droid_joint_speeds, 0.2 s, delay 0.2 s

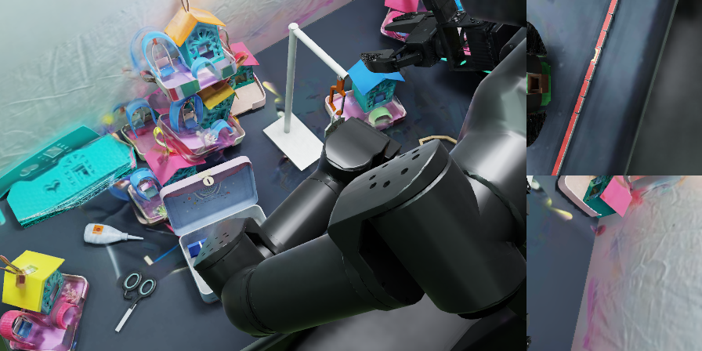R joints 32 -7 -4 -140 -6 47 6, 384 -228 180, 82 12 -56, 14 -99 -2, 82. L joints -36 28 -91 -105 -56 -1 -80, 186 4 23, -5 -1 -100, -9 100 -1, 18. Camera -22 469 1084, 33 -33 -89, -70 -71 0

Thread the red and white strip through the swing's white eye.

[0.00, 0.00, 0.00, 0.00, 0.00, 0.00, 0.00, 0.00, 0.00, 0.00, 0.00, 0.00, 0.00, 0.00, 0.00, 0.64]
